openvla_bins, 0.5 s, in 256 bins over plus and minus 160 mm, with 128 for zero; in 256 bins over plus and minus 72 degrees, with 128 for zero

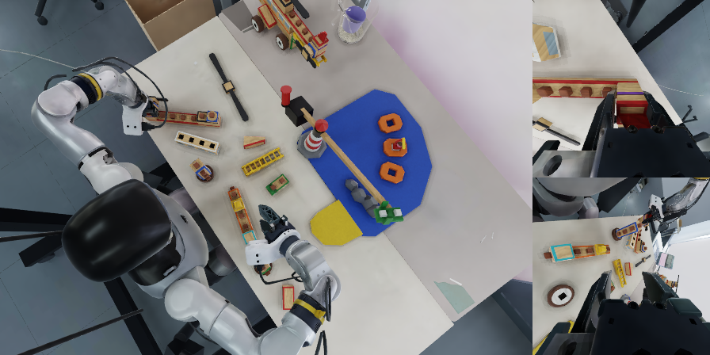R -9 90 712, -55 -47 69, -7 -80 -60, 43. L -349 -185 911, 2 16 99, -100 -9 3, 31. Camera 900, 0 -19 -98

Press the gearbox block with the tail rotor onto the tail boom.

128 128 128 128 128 128 138 128 129 131 128 128 128 136
